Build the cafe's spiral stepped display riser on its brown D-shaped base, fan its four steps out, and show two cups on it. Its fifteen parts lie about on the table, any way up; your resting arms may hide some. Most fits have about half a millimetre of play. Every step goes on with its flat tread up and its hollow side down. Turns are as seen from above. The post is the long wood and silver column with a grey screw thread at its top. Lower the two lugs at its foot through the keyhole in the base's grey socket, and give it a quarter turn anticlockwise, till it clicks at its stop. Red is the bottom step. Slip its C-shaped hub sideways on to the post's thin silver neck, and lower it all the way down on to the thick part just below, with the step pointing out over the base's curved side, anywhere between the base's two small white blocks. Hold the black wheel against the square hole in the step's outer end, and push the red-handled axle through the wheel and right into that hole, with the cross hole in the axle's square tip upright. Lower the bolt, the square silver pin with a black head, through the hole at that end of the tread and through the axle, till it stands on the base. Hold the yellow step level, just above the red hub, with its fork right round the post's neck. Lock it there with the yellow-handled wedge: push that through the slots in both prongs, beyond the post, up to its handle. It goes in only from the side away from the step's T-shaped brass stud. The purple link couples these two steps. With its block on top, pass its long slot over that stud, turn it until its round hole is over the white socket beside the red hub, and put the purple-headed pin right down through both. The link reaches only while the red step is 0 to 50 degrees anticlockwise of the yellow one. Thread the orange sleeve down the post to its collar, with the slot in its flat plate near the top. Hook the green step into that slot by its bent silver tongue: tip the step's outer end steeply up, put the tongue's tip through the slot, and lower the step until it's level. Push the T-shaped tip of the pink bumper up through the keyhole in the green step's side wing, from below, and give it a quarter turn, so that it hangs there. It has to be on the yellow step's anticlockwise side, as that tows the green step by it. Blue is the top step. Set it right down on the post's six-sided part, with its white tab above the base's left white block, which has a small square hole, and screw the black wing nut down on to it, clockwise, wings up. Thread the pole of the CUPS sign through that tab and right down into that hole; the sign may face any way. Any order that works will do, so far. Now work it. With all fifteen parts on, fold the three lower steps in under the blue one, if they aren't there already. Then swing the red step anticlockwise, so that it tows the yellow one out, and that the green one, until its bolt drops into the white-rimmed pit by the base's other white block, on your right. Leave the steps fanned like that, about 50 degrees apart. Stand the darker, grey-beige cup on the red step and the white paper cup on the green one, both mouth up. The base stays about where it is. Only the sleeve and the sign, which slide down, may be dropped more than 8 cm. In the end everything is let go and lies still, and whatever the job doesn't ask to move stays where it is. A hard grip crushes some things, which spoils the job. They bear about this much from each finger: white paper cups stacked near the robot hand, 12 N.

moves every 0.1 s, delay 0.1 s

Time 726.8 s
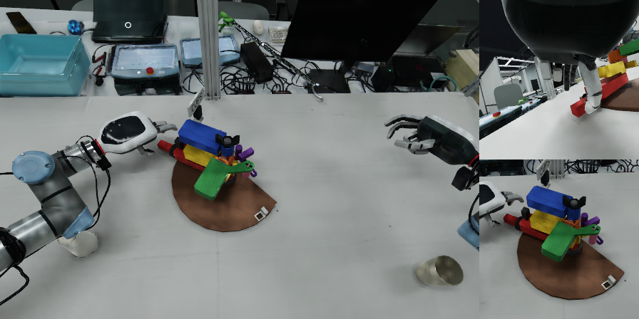C560 R625656366401495510508528596077 L442695380564577496436549441105

L502499505
L501499504
L501498504
L501499504
L502499504
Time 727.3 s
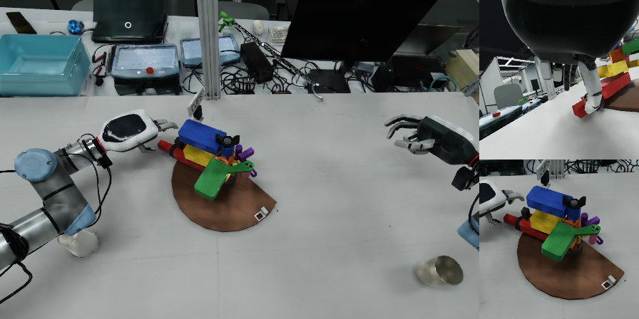C560 R625656366401495510508528596077 L443695381564577496436549441105

L502499504
L502498503
L501498503
L501499504
L501499504
